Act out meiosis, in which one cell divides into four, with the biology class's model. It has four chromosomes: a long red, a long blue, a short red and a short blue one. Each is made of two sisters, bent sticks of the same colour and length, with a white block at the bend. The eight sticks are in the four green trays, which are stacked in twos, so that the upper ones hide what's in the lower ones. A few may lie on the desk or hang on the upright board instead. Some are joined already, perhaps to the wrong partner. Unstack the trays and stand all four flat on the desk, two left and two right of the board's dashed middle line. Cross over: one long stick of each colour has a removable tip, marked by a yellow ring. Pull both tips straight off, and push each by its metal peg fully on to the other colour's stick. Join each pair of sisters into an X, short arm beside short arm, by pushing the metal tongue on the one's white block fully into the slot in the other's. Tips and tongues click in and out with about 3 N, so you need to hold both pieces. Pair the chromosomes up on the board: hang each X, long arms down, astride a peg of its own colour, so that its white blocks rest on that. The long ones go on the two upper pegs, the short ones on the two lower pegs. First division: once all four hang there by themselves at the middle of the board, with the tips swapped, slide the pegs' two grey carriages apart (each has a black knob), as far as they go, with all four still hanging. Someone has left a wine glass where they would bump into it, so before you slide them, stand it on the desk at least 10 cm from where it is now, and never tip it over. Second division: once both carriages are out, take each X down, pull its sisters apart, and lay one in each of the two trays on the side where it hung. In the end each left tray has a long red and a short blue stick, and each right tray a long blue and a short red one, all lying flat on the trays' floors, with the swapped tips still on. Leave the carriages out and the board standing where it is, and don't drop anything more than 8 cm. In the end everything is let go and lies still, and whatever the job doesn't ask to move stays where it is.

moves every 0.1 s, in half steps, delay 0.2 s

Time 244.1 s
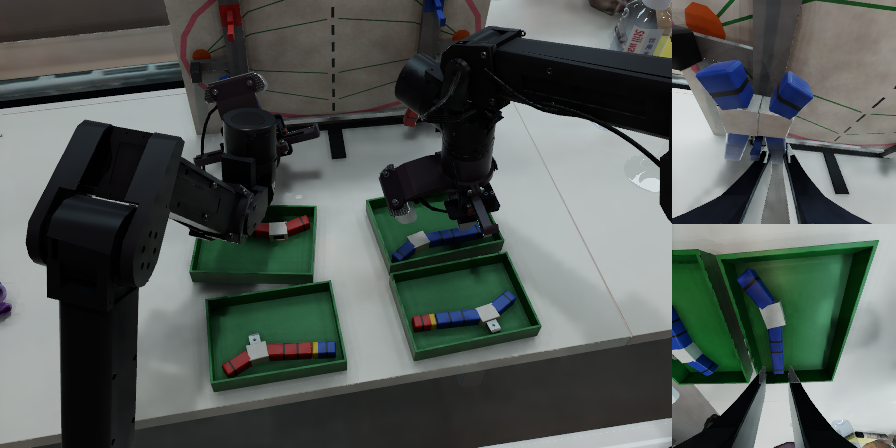C553 R540670379509600502482500598023 L473665423496531595597479511016

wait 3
R478484496505516539505 L503498480500502500490
R456466495513532577505 L505500460496502501490
R437450501515536600500 L510502439496504501490
R426448508514530606500 L510506427496504501490
R424448503510516605500 L527492413484534513490
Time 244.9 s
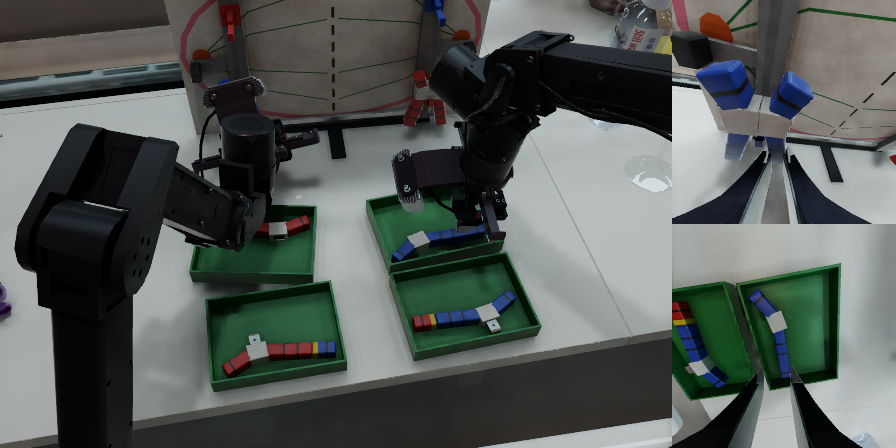C553 R536665377473596508500492600027 L474664416498532595597479509016

R426442504511506603500 L545476404474564524490
R428436504510492597500 L564470397471594526490
R431432502512482593500 L570484388467608525490
R436430497513472588500 L573492379471612515490
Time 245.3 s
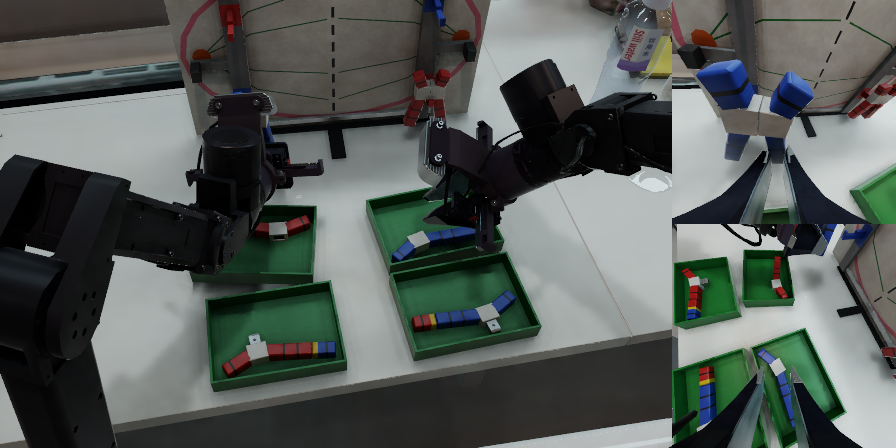C553 R525658375423562514513493599027 L481656399526542587597488477016

R440434494515464580500 L576484375477612504490
R447434491519456564500 L576476375488608486490
R453436488523452553500 L572470374493604472490
R467452490520464536500 L561472391498584465490
